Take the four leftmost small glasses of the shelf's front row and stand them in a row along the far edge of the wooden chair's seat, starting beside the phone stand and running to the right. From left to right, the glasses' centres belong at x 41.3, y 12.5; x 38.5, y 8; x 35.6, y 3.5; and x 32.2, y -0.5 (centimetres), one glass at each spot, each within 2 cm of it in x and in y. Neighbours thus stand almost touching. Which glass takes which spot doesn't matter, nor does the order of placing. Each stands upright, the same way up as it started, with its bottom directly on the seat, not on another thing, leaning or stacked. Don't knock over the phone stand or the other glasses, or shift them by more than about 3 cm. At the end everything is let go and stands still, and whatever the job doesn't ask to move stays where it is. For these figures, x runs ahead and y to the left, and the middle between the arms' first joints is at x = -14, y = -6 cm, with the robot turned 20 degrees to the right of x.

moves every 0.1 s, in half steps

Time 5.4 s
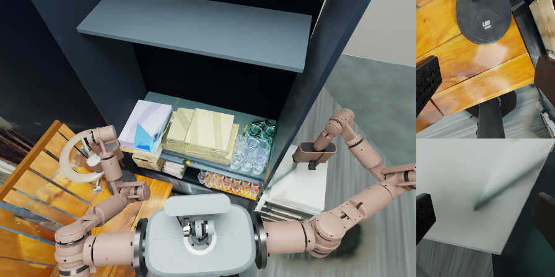C559 R612775379499600500400499500082e664712336 L380800384497600502569501572082e408768341

L511516491498510500500e505512488
L541556463492534499500e521540457
L575594433486560495500e537566424
L600612410483570491500e544572403
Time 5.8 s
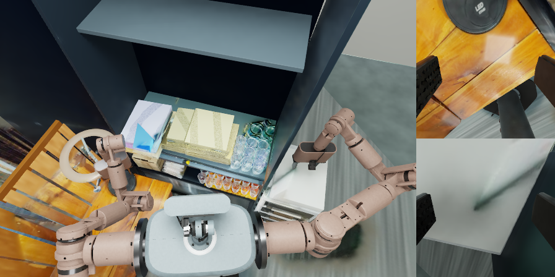C559 R612775379499600500400499499082e664712336 L389812377498600498588503547082e412775333

L596600406485562489500e542562403
L569568426489544489500e531540430
L530530464492516495500e514516469
L509508487
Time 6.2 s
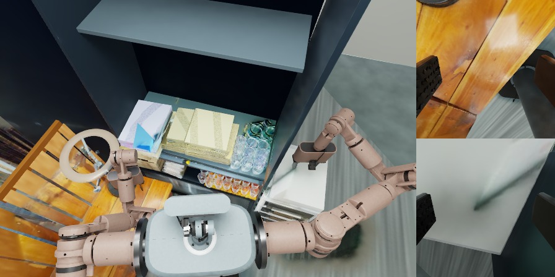C559 R612775379499600500400499499082e664712336 L401823366501600491597501523082e417783321

L500502494
L500502494
L500502494
L500502494
hold
L500504500500502500500e500502496
L501512510504504500500e501506492
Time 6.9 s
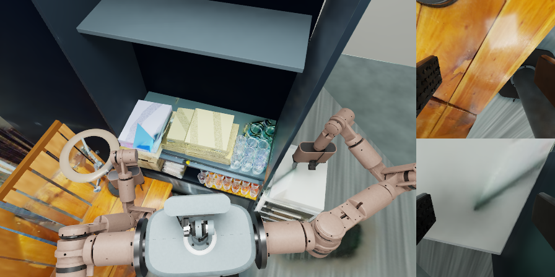C559 R612775379499600500400499499082e664712336 L401824367501600492597500522082e417783320

L505524522510508503500e501510482
L510534533514514505500e502514474
L517542541516518505500e502516468
L527550548518520505500e504518462
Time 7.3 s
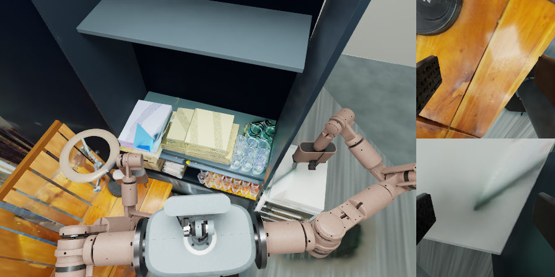C559 R612775379499600500400499499082e664712336 L404831375498600503599501512082e418786315

L537554550522524505500e505520454
L551554553526528504500e505522448
L567556550526530502500e506520444
L581554547526530500500e506520440
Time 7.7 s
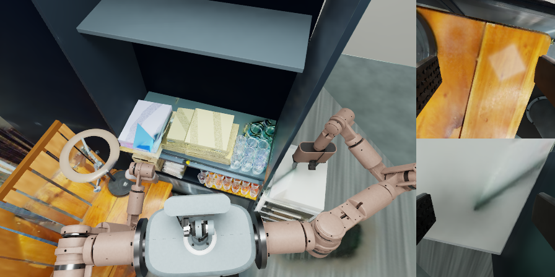C559 R612775379499600500400499499082e664712336 L416842388499597523600503492082e419790304

L596550538528532498500e506518438
L610544531530534494500e506516434
L623538518529534492500e508512434
L630528506527532490500e508510438
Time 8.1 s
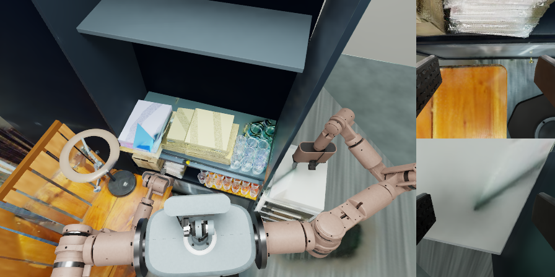C559 R612775379499600500400499499082e664712336 L440849395511590543595503468082e420793292

L634520497525530488500e508506440
L633512487525528486500e508504442
L624502478523524485500e508502446
L616496471519522485500e507500452
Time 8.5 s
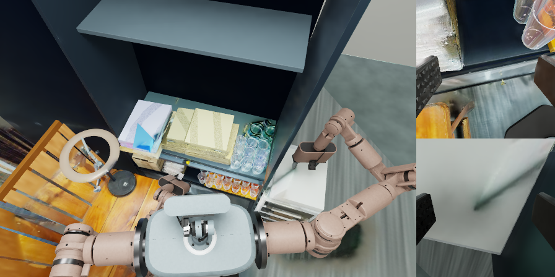C559 R612775379499600500400499499082e664712336 L467850393530578555587501451082e422794281

L600492472515518487500e507500460
L580492473513514489500e504498468
L560492476510510493500e502500474
L533496486504506494500e501500484
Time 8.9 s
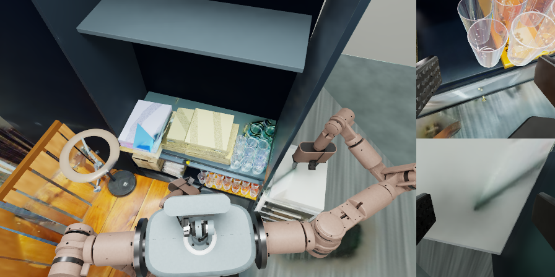C559 R612775379499600500400499499082e664712336 L483848388540571558582500443082e423794275

L512500495e502500494
hold
hold
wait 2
L500506506500508500495
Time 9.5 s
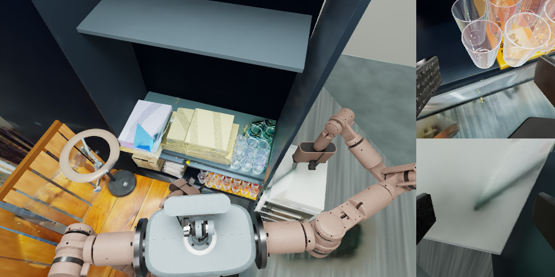C559 R612775379499600500400499499082e664712336 L484848387542570557581499441081e421794276

L501514514500516500495
L497514522502522502491
L494512524502526502491e390512591
L492512524500530500491e377504606
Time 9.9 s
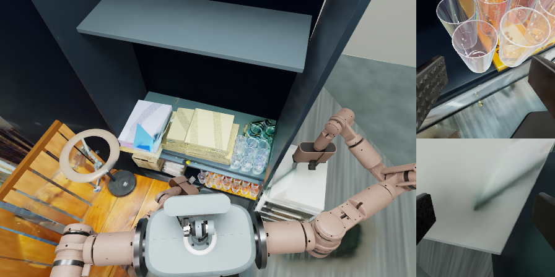C559 R612775379499600500400499499082e664712336 L485851390552570549570498428069e407796289

L488514525502536502493
L492512526502534502500
L494510524500532502500
L496512524500530500500
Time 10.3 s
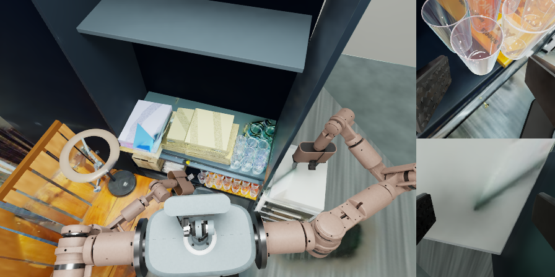C559 R612775379499600500400499499082e664712336 L485855394562571534549499413065e391791309

L500512524500528500500
L505514520500522500500
L511512519500516500500
L515514513500508500500
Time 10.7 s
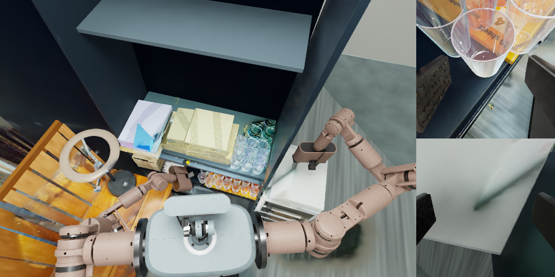C559 R612775379499600500400499499082e664712336 L485859397566571525536500407065e388785322

L517514511
L518514507
L516514505e528502500
L514512505e526502498
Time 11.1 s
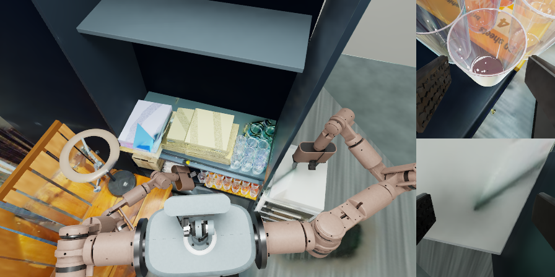C559 R612775379499600500400499499082e664712336 L488861399566571525535500406065e392785324

L514508503
L508504503500500500495
L502500502500500500495
L500498500500500500491
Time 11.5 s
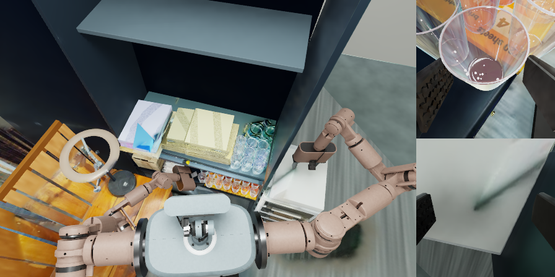C559 R612775379499600500400499499082e664712336 L490863399566571525535500406059e394785324

L500500500500500500491
L500500500500500500491
L502500500500500500491
L500500500500500500491
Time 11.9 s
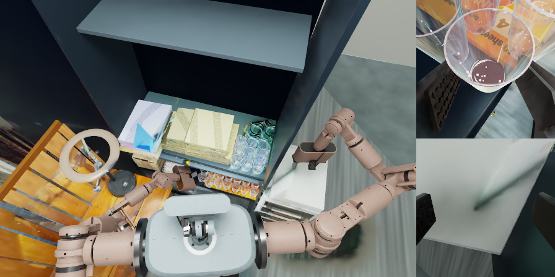C559 R612775379499600500400499499082e664712336 L490863399566571525535500406048e394785324

L500500500500500500491
L500500500500500500495
L500500500500500500495
L496494498500500500495
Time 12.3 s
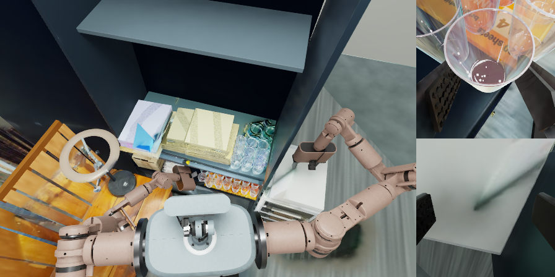C559 R612775379499600500400499499082e664712336 L490862399566571525535500406047e394785323

L494488494500500500505
L491486491
L487486489
L485486487500494500500
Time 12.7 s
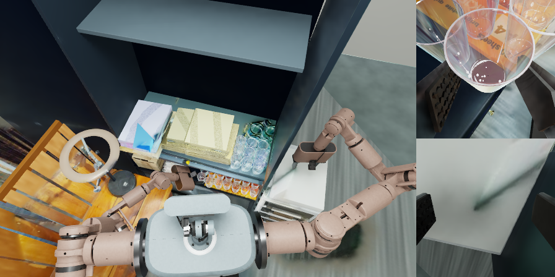C559 R612775379499600500400499499082e664712336 L489859398566570525535500406047e391785322

L485486487500488500500
L485488485500480500500
L485488483500474500500
L487488483502470500500
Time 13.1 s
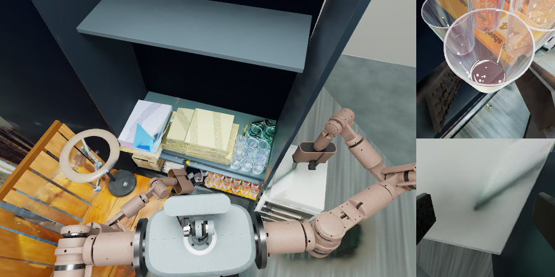C559 R612775379499600500400499499082e664712336 L484856395561571536551500414047e392791309

L489490481500468500500
L489490479500470500500
L489486481500472500500
L489488483500480500500
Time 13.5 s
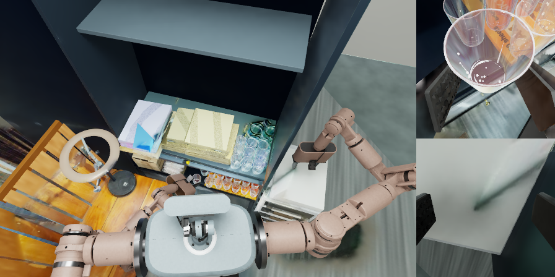C559 R612775379499600500400499499082e664712336 L482853392552570548568500427047e401796292

L489486483500486500500
L493492490500494500500e493502488
L498500496e484500505
hold
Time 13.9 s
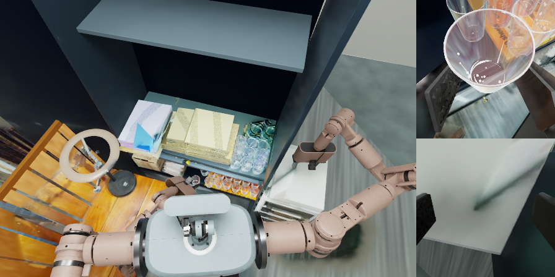C559 R612775379499600500400499499082e664712336 L481852390550571550571499430047e402796288

hold
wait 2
L490502501498496500500e498500496
L460512501496488500500e489502487
L424520503496476502500e474502474
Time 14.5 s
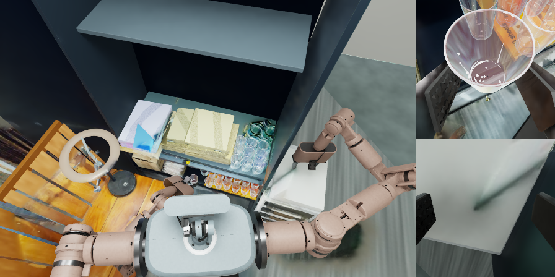C559 R612775379499600500400499499082e664712336 L475852391547571552576498435047e400797287

L386530501494466504500e460502463
L362530499494462504500e451502457
L340528496496456504500e443498450
L332518493498454504500e439494448
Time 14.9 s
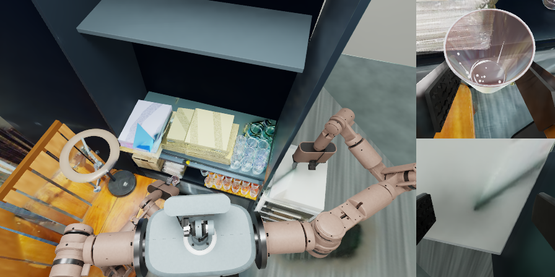C559 R612775379499600500400499499082e664712336 L446858391528574561592497461047e390797278

L330508491502456506500e439490448
L342496490504460504500e443488452
L361490487506464502500e447486456
L385484488506472502500e454486463
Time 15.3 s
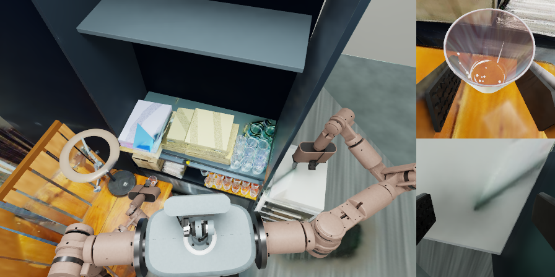C559 R612775379499600500400499499082e664712336 L415856390508572569599498490047e379794269

L414486490506480502500e466488474
L448490495504488502500e481492485
L478496497e492496493
L496500498
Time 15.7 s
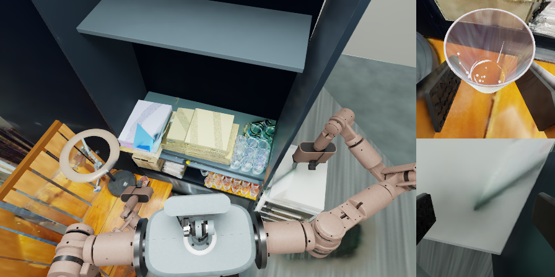C559 R612775379499600500400499499082e664712336 L406854389503570571600499497047e375793266

hold
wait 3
L490504503500494500500
L482510507500490500500
L480512507500482500500
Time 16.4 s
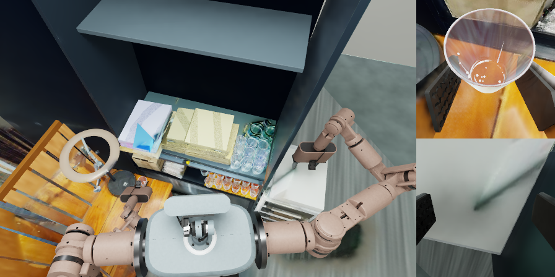C559 R612775379499600500400499499082e664712336 L403856389498571571600500503047e378794266

L480512507500474500500
L486512507500468498500
L490512505500468498500
L492512505500468500500
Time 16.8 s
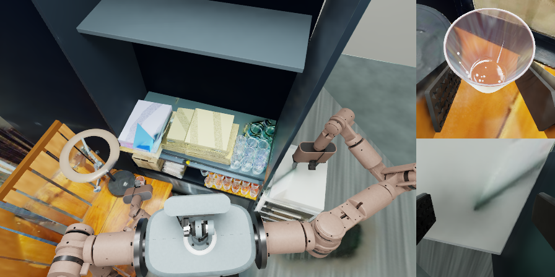C559 R612775379499600500400499499082e664712336 L399859391483571569597499525047e392796266

L492512505500466500500
L496512506500476500500e534502526
L496512506500486500500e500502524
L494510506
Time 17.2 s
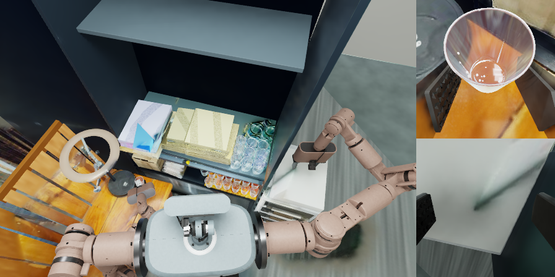C559 R612775379499600500400499499082e664712336 L397861391473571565592499540047e401796270

L498506504
L500504502
L500504500e478502507
L500504500500500500517e478502507
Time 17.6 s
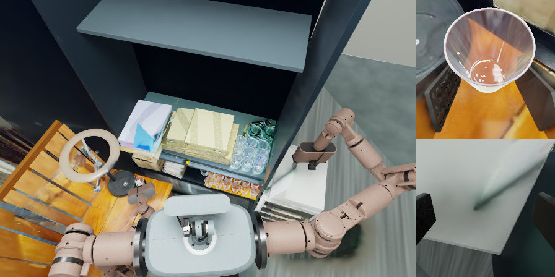C559 R612775379499600500400499499082e664712336 L397862392472571565591499541052e399797271

L498500502500502502517
L500500500500500500507
hold
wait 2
L502494496
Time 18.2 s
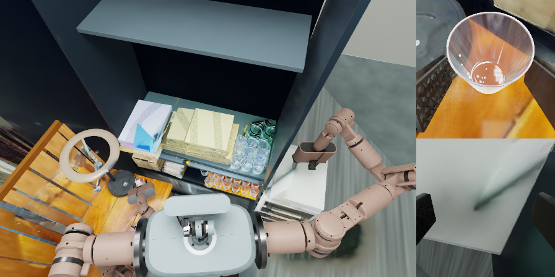C559 R612775379499600500400499499082e664712336 L397862392472571565592499540064e398797271

L503490490
L507486486
L507484482
L507484482500502500500e485500489
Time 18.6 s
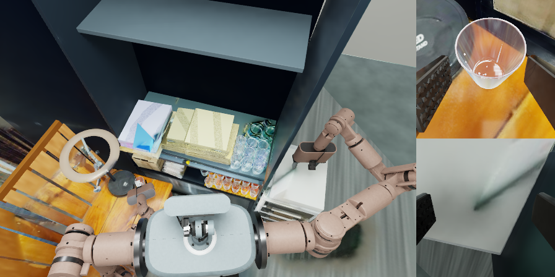C559 R612775379499600500400499499082e664712336 L398859389472570565592499540064e397796269

L509484483e479500489
L507482482500508500500
L505482482500512500500
L501484480500514500500
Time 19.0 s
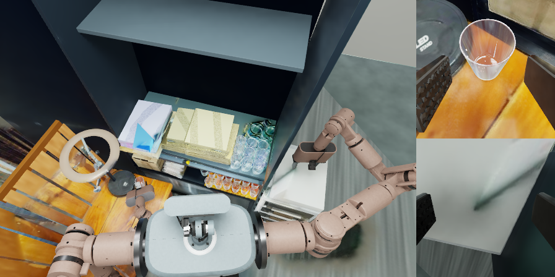C559 R612775379499600500400499499082e664712336 L399855386476570567594499535064e392796265

L501484480500516500500
L499484480500514500500
L497484480500514500500
L499486480500512500500
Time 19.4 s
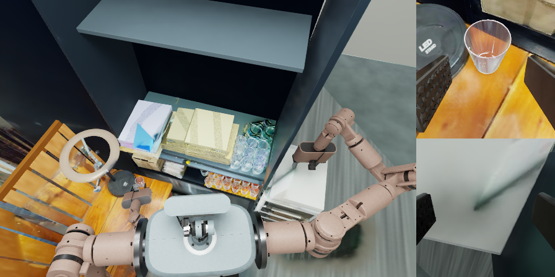C559 R612775379499600500400499499082e664712336 L399851382483570569597499525064e385794261

L501484480500508500500
L501490488
L500498496
hold
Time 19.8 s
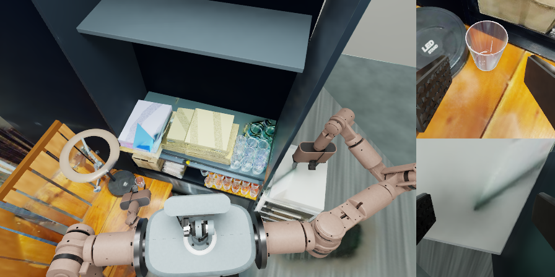C559 R612775379499600500400499499082e664712336 L400849380485570570598499522064e382794260

hold
L528504504498506498500e505504510
L601514517494524496500e520510533
L690518530493544491500e536518564
L760506535497560490500e550520589
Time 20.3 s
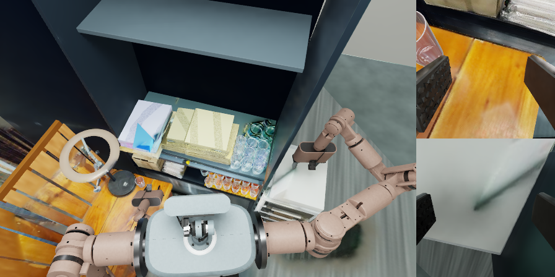C559 R612775379499600500400499499082e664712336 L420853382498573568600498504064e385795265

L793486523500572494500e559514604
L788468505504576498500e561506608
L759458491508572501500e557498602
L694462483510556503500e547494579
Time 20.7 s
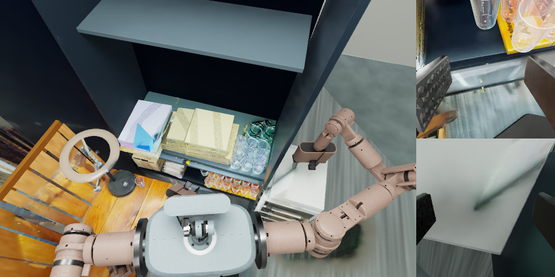C559 R612775379499600500400499499082e664712336 L482848382537572559585498448064e398797287

L615472487508534501500e529494550
L544488495502514500500e511496521
L510496501
hold
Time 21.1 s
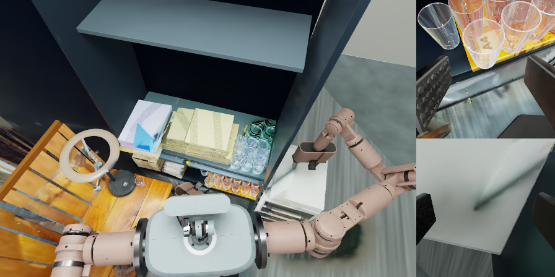C559 R612775379499600500400499499082e664712336 L493846381544571555579499439064e401796293

hold
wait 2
L502508506500504500500
L505514514500508500500
L505514520502516500500e495498516
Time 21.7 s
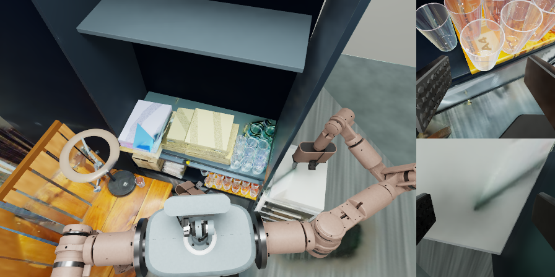C559 R612775379499600500400499499082e664712336 L494847382546571553576500435064e400796296

L503514522502522500500e489496519
L503514522498524498500
L505512522498526498500
L503512522500528500500e474482556
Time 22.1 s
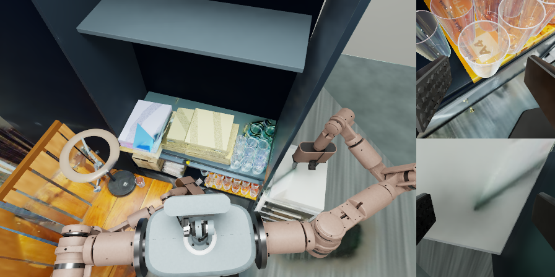C559 R612775379499600500400499499082e664712336 L495851386556571543561500421064e395793305

L503514522500530500500e483480551
L511514519498522498500
L511514519500518500500
L513514513500512500500
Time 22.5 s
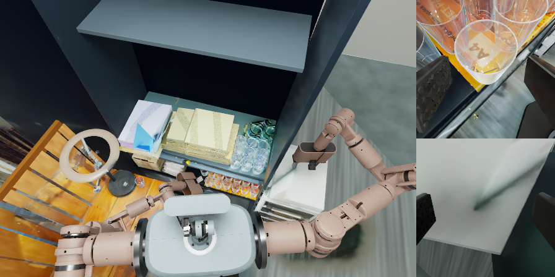C559 R612775379499600500400499499082e664712336 L497854390562571533548500412064e393789315

L513514513e530502498
L515516511e541510483
L518516505
L514512503
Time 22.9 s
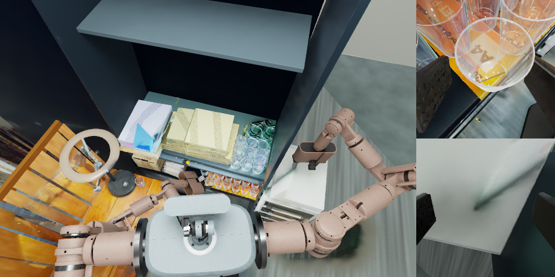C559 R612775379499600500400499499082e664712336 L500858392562571533547500412064e398789315

L510508505
L506504502500502500495e516502493
L504500500500502500495e513504491
L502498502500498498491
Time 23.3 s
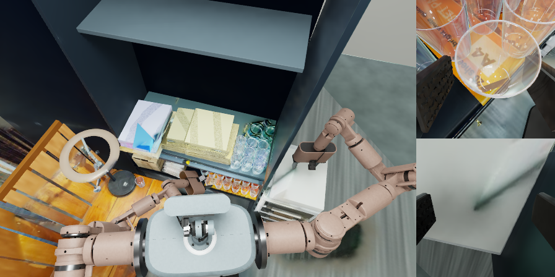C559 R612775379499600500400499499082e664712336 L500858393563571533546501411060e400789315

L502500498500498500491
L500502498500500500491
L500500500500500500491
L500500500500500500491
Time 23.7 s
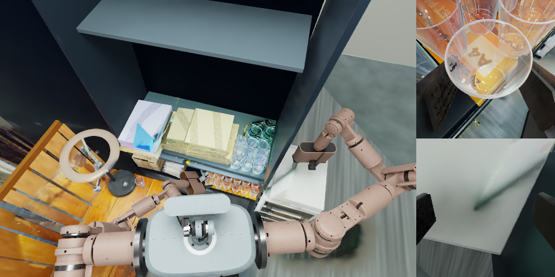C559 R612775379499600500400499499082e664712336 L501858392563571533546500411048e401790314

L500500500500500500491
L500500500500500500495
L500500500500500500495
L496494498500500500495
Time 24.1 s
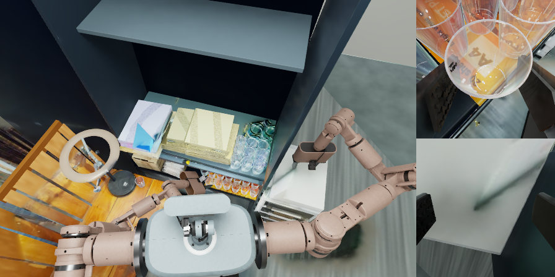C559 R612775379499600500400499499082e664712336 L501858392563571533546500411048e400790314

L494488496500500500505
L490486493
L487486491
L483486489500494500500
